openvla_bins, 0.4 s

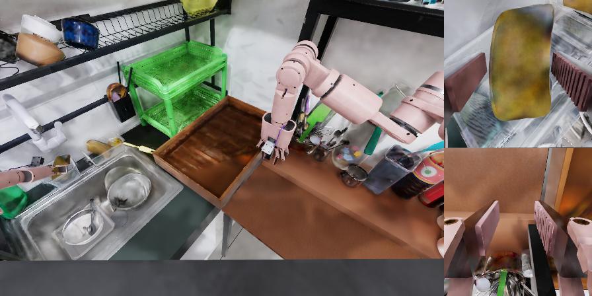R 167 34 666, 8 55 83, -80 -45 38, 35. L -653 77 775, -13 -6 99, 99 -2 13, 63. Base. Camera 711, 2 -66 -75

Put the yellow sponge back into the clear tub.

128 128 128 128 128 128 112 128 129 124 127 128 127 202 128 128 128
